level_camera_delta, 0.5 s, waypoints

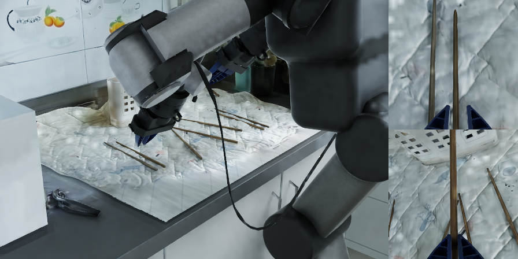R 36 392 1329, -70 68 20, 61 44 66, 5. L -133 501 1152, -38 83 41, 74 1 67, 15. Camera 547, 0 37 93, 100 0 0

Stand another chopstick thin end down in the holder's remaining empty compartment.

R447363547422546567495 L605491563493484493505
